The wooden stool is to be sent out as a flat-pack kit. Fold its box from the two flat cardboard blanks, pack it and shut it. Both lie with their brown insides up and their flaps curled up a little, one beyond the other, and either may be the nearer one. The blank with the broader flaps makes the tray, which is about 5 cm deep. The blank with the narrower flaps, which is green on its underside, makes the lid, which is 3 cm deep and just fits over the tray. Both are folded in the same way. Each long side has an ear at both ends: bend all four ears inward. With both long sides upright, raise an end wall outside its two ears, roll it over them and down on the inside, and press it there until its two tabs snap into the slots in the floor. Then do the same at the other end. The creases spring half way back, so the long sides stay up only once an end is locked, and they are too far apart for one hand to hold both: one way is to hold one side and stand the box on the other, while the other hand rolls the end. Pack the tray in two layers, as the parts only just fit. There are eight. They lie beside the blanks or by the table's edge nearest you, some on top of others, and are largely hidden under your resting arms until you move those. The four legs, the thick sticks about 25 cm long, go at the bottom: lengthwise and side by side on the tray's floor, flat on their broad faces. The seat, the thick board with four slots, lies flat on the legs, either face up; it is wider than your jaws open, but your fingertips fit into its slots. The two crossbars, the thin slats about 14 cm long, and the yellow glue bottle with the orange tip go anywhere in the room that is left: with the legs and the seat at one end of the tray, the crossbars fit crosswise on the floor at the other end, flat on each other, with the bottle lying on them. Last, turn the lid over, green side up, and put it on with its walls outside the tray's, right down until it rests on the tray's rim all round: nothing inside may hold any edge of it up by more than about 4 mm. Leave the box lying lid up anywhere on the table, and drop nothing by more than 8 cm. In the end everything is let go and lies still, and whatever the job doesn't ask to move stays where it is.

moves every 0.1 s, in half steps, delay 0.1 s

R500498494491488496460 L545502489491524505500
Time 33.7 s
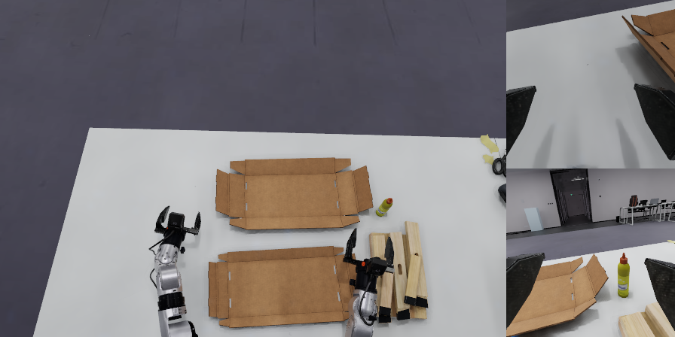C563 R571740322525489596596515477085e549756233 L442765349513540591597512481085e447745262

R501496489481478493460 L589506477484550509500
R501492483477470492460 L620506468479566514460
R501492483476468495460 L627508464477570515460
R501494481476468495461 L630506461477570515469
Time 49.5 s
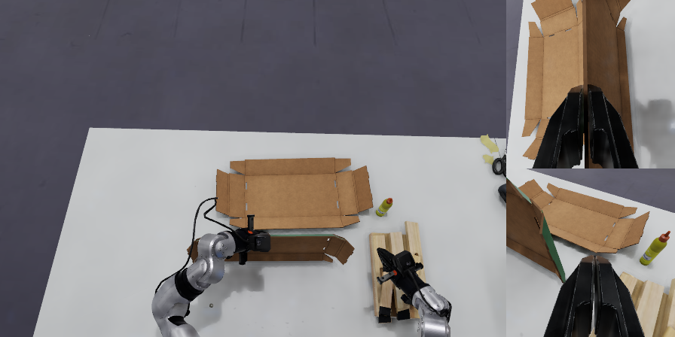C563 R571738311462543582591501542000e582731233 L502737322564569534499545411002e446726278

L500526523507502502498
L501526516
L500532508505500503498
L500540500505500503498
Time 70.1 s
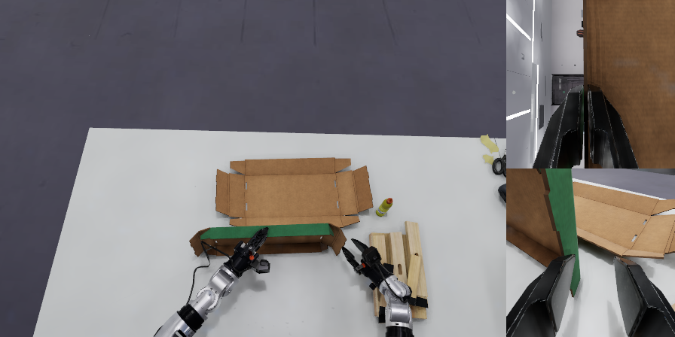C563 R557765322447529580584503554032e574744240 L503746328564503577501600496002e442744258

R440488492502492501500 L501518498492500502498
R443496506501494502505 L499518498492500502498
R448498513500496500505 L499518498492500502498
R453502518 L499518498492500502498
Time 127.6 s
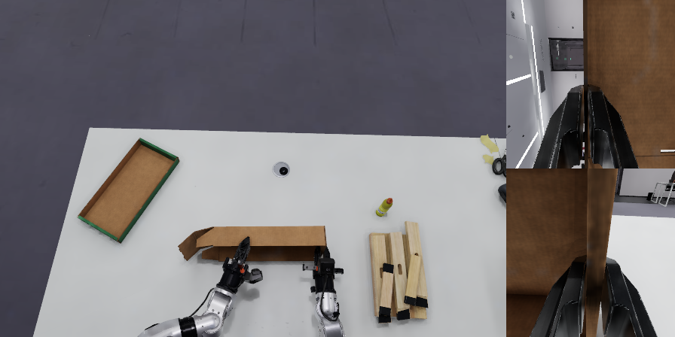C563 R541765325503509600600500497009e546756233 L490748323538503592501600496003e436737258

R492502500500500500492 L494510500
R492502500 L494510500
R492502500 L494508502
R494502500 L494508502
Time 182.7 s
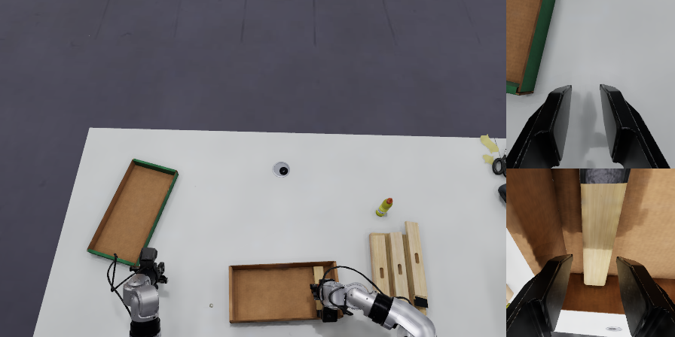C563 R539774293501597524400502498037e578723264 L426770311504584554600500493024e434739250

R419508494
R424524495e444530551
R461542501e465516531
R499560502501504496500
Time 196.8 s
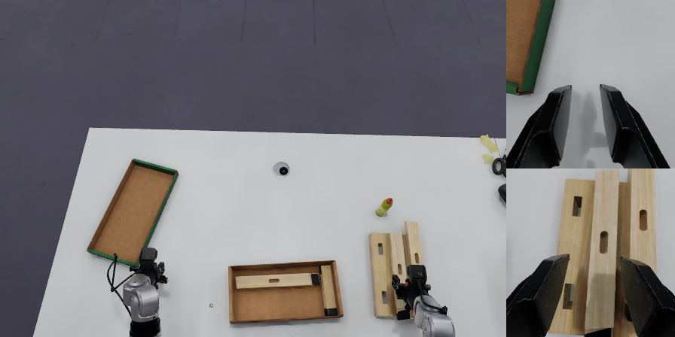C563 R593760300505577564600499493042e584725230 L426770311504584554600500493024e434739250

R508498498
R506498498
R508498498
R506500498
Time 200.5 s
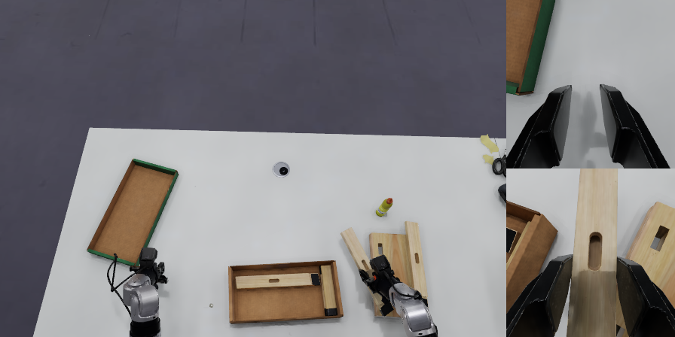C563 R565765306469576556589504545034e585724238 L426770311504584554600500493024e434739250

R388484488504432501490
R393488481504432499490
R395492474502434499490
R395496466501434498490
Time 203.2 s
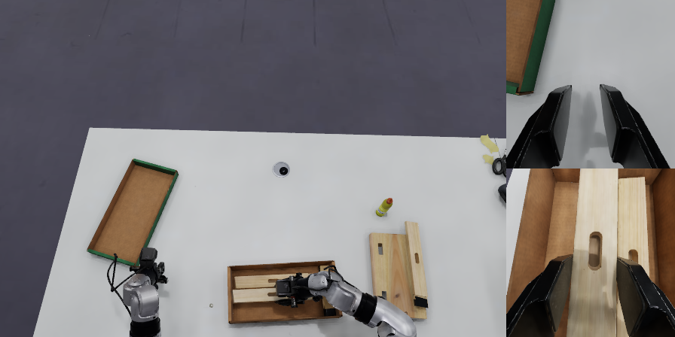C563 R507775290435576498497500600034e573733265 L426770311504584554600500493024e434739250

R503524510
R500510523
R498504536
R498502536
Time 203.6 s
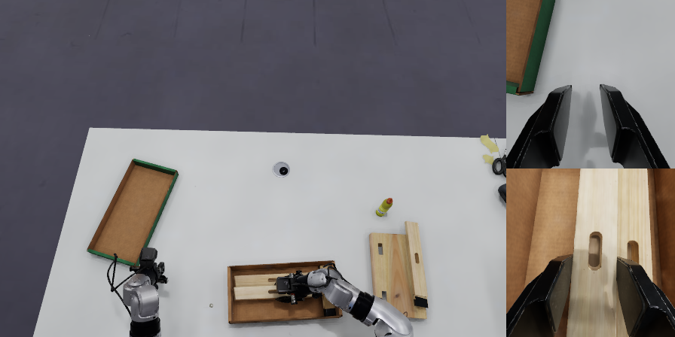C563 R507777294435576498497500600034e572734265 L426770311504584554600500493024e434739250

R499504527
R499504513
R500502506
R501502468
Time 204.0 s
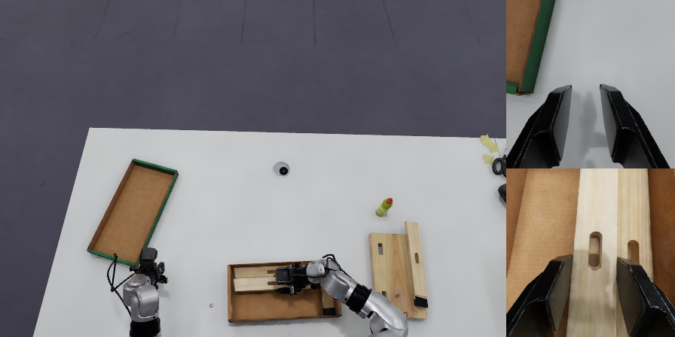C563 R508778298435576498497501600034e571734267 L426770311504584554600500493024e434739250

R501500437
R500502421
R496500426
R493506452
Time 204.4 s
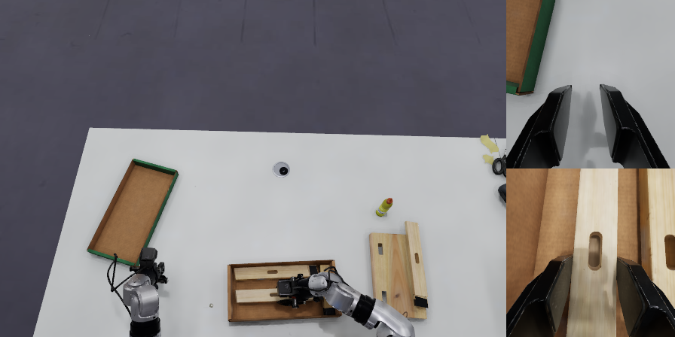C563 R509779288436576498497500600034e573735263 L426770311504584554600500493024e434739250

R494512473
R496514487
R497510488
R498508492
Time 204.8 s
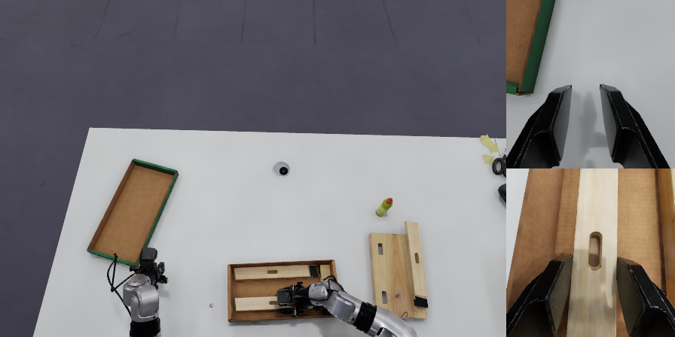C563 R508780285435576499497499600034e574735260 L426770311504584554600500493024e434739250

R497506490
R497504490498500501514
R497504490498500501509
R497502490498498501507
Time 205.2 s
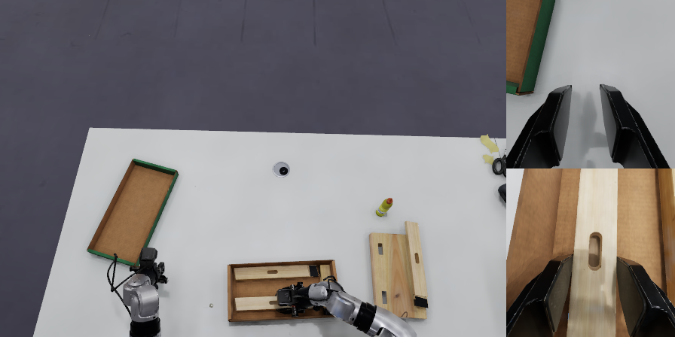C563 R508781285435576499498499600043e574735260 L426770311504584554600500493024e434739250

R497502490
R498502492
R499500496
R499468496
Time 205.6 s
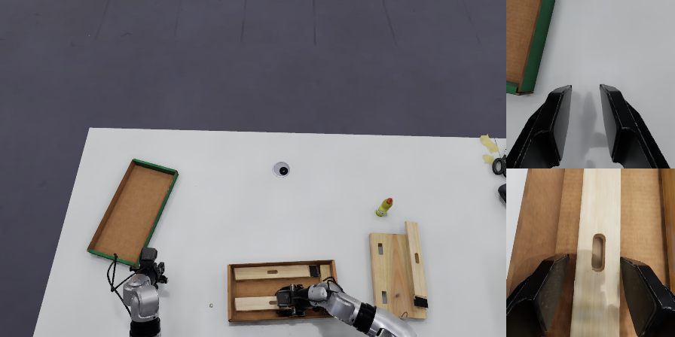C563 R508781285435576499497499600042e574735260 L426770311504584554600500493024e434739250

R499434496
R500408500
R501404502
R548434524500526485500
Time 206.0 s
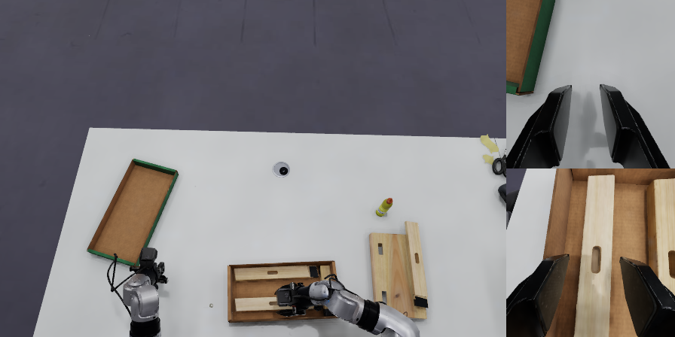C563 R507768284435576498496499600042e576731262 L426770311504584554600500493024e434739250

R595464548502548470500
R628482561501566468509
R632486560499572475509
R637486557500576485506
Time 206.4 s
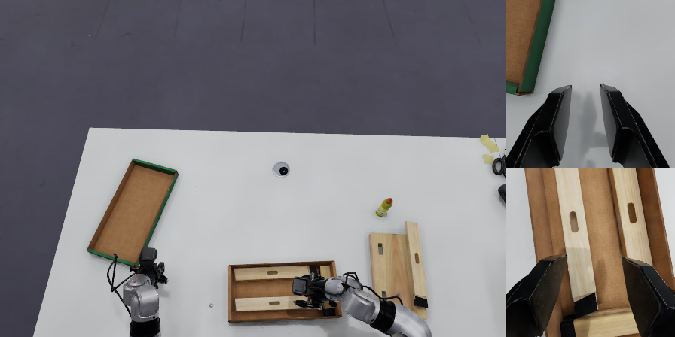C563 R526764292452586516528498596050e580726259 L426770311504584554600500493024e434739250

R639484556502578491500
R643482555503580497500
R642480553504578501500
R649480547507578504500e516476448
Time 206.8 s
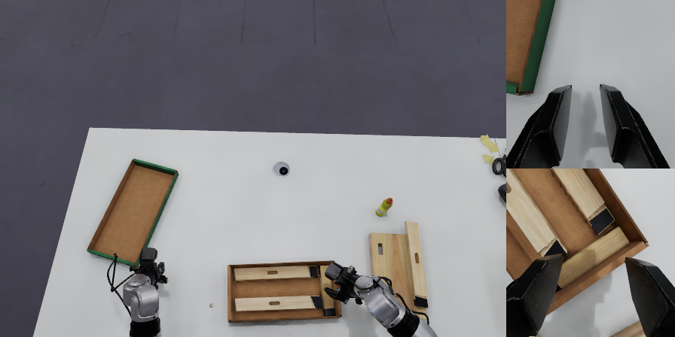C563 R550764299467588533568498574051e584723249 L426770311504584554600500493024e434739250

R651480542510578505500e512480453
R649478541515574508500
R648478539517572510500
R655480533519568507500
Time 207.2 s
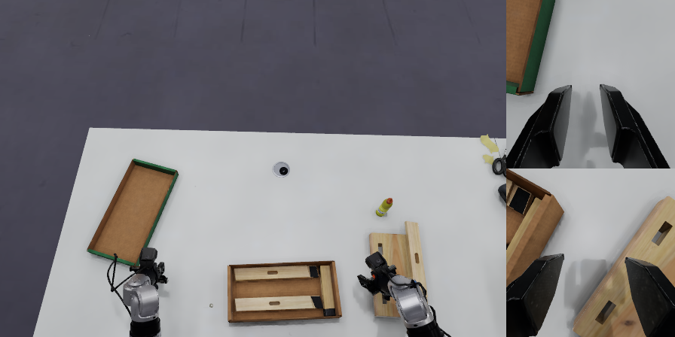C563 R575763304481586548593500537051e586722242 L426770311504584554600500493024e434739250

R660482527520566505500
R660484521523562502500
R661488517523560502500
R609490509516540499500
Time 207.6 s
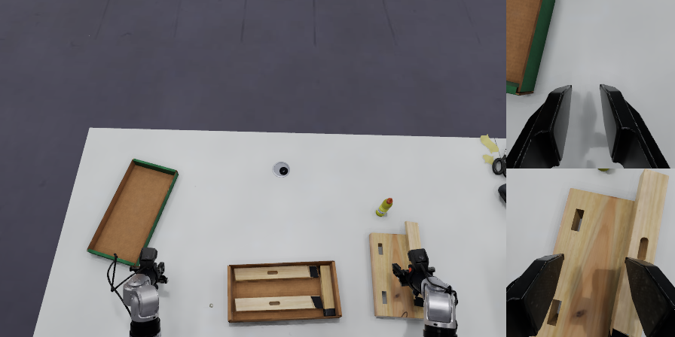C563 R601762308499579561600501501051e586723240 L426770311504584554600500493024e434739250

R557490502508520498500
R521492500503506497500
R516490499
R513488501
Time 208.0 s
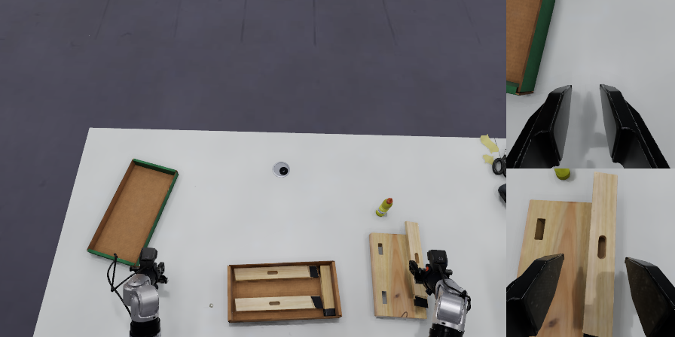C563 R606762308503577563600501494051e586723241 L426770311504584554600500493024e434739250

R511490501
R510492499
R506496500
R504496501
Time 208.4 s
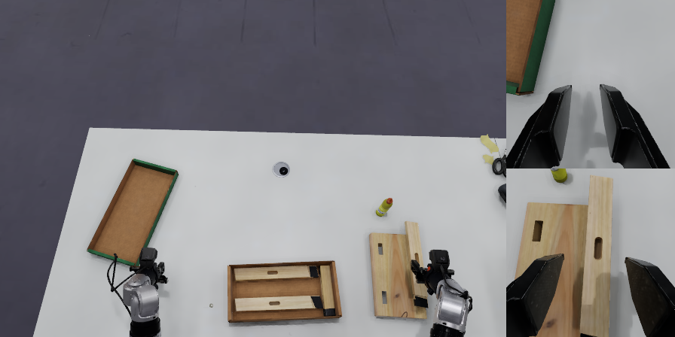C563 R607761308505577564600500493052e586723241 L426770311504584554600500493024e434739250

hold
hold
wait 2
R501540518
R505580538
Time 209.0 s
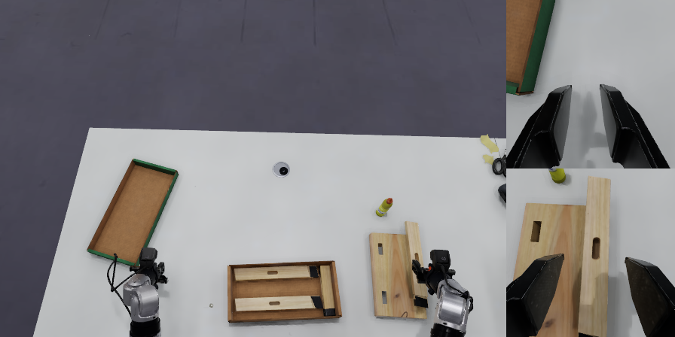C563 R608762310505576565600500492052e585724242 L426770311504584554600500493024e434739250

R504588528
R505576503493498498500
R500548492495498497500
R496530499
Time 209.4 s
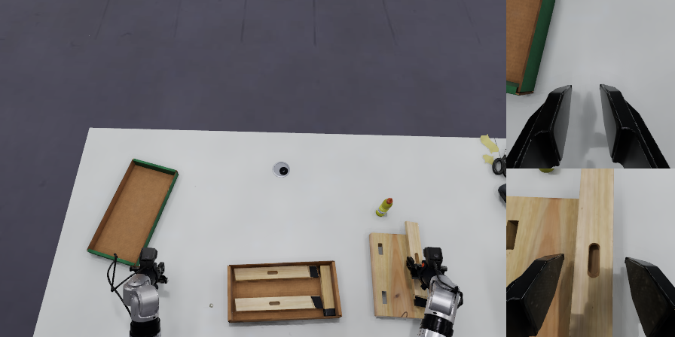C563 R609774313506576564600500492052e583728247 L426770311504584554600500493024e434739250

R494516500
R495512497
R494508500498498501460
R494508500499498502460
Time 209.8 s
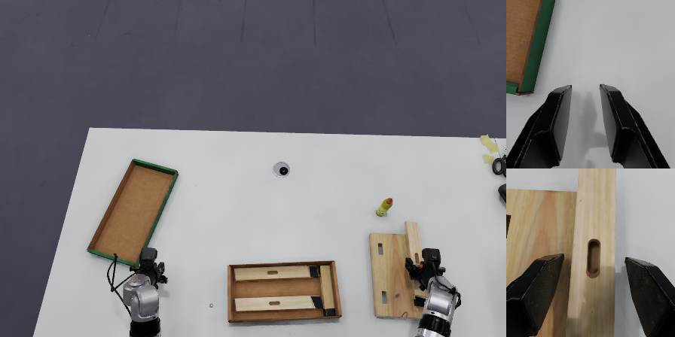C563 R609775313506576565600499492038e583729247 L426770311504584554600500493024e434739250

R494508500498498501462
R493508498498498501467
R493508498496498501467
R493508498497498503467
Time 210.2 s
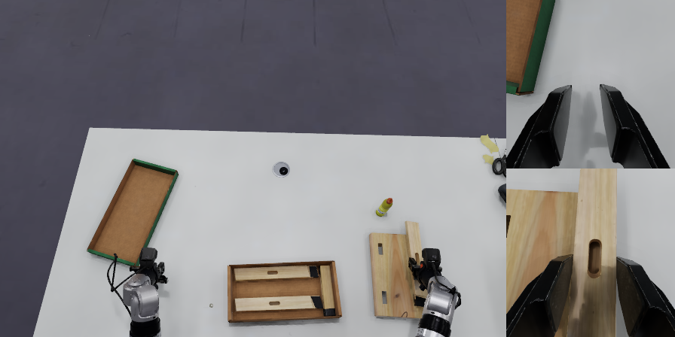C563 R609775314506576565600499492034e583729247 L426770311504584554600500493024e434739250

R495508497
R496508495
R496508495
R496506495
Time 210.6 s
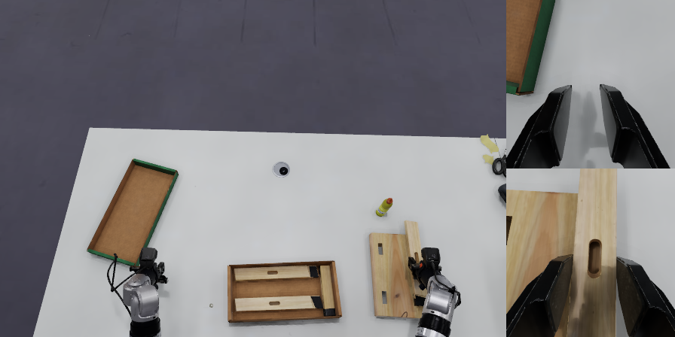C563 R609775314505576565600499493034e583729247 L426770311504584554600500493024e434739250

R497484497
R497462497
R448460500498478509490
R399462512502456514490
R365460522505438517490
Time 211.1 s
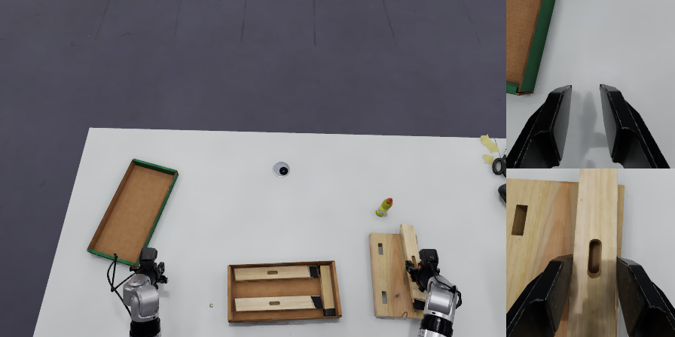C563 R600773312494580560600505503034e584727246 L426770311504584554600500493024e434739250

R357462518504432515490
R359464507503432512490
R357460503505430511490
R358460497508430506490
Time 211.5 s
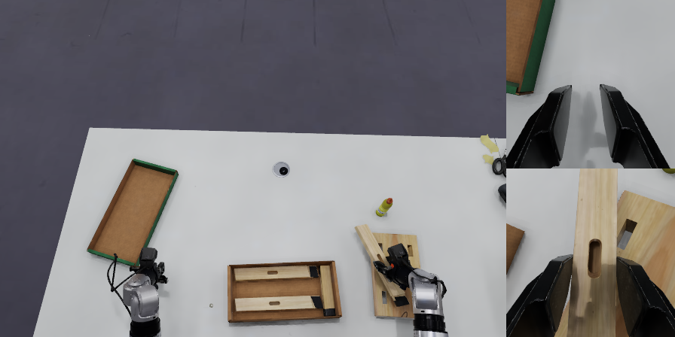C563 R575769312463579549589516542034e584726247 L426770311504584554600500493024e434739250

R360462490511430501490
R362466481514430498490
R364468476515430496490
R365474470517430495490
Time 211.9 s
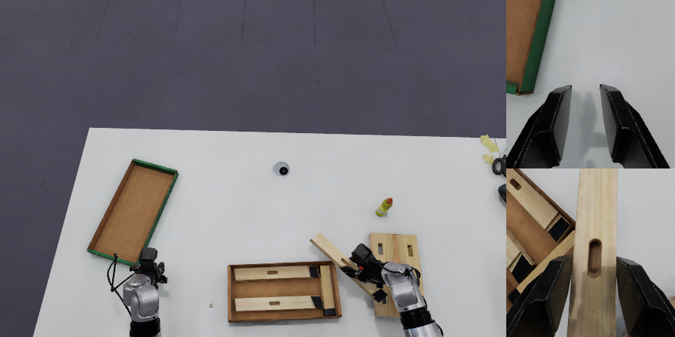C563 R550765307444577532564515576034e583725251 L426770311504584554600500493024e434739250

R362480467517430495490
R365488464517432495490
R366492461519432495490
R370498458517434495490
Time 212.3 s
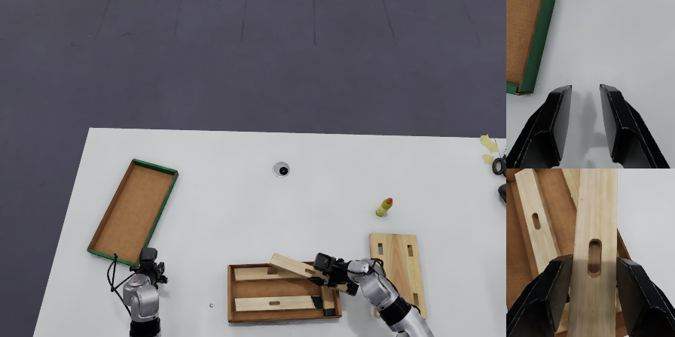C563 R525764300436576512526507596034e579728259 L426770311504584554600500493024e434739250

R370502458517436495490
R420502475513460496490
R471500492510482497490
R498496507506496500490
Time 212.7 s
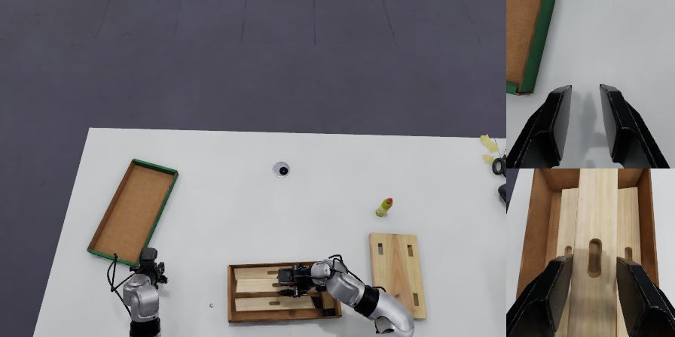C563 R509765294437577497499503600034e572730268 L426770311504584554600500493024e434739250

R495488510507498502490
R495486512507498502490
R495486512507500502490
R496488509507500502490
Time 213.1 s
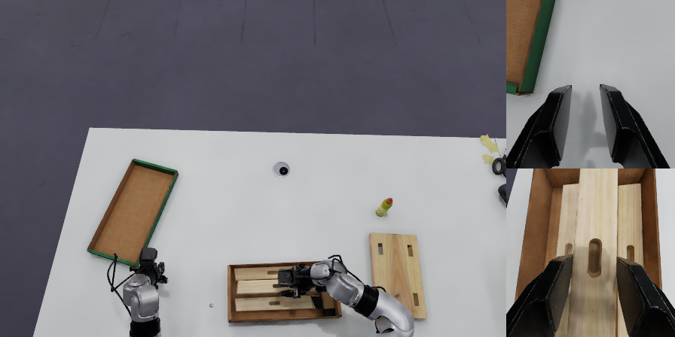C563 R509765294437578497498502600034e572730268 L426770311504584554600500493024e434739250

R496492507
R497492505
R499496502
hold
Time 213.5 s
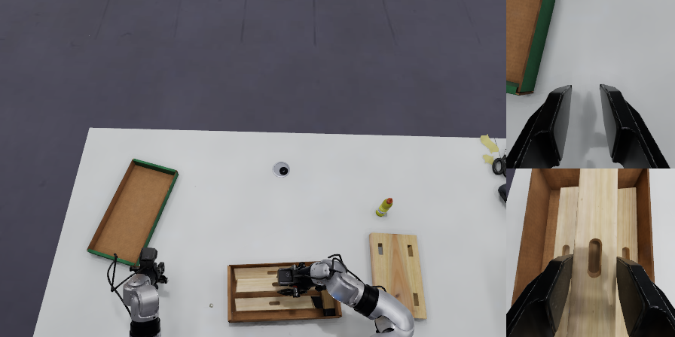C563 R509764295436577499498500600034e572730268 L426770311504584554600500493024e434739250

hold
hold
hold
R500524500499500502490
R502548499499498504490
